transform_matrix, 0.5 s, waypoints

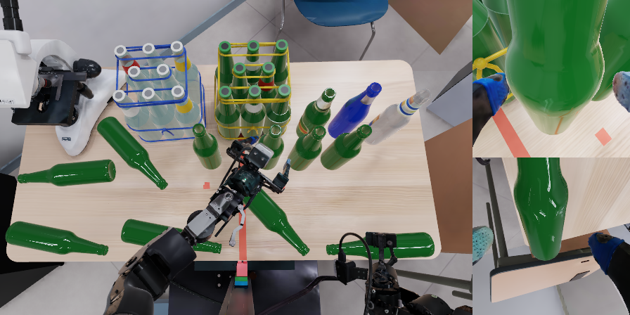R 98 -334 94, 30 -40 -87, 95 4 31, 92. L 362 -80 126, 71 -57 -41, -62 -78 1, 91. Camera 155 -4 873, 25 2 -97, -1 -100 -2
right matrix: 0.087 0.950 0.300 0.098 0.916 0.042 -0.400 -0.334 -0.392 0.309 -0.866 0.094; gripper: 0.092
left matrix: 0.327 -0.620 0.713 0.362 -0.243 -0.784 -0.571 -0.080 0.913 0.013 -0.407 0.126; gripper: 0.091

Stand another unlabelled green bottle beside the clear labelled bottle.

right matrix: 0.083 0.951 0.298 0.116 0.916 0.045 -0.398 -0.359 -0.392 0.306 -0.867 0.041; gripper: 0.093
left matrix: 0.358 -0.555 0.751 0.323 -0.183 -0.830 -0.527 -0.041 0.916 0.051 -0.399 0.148; gripper: 0.093
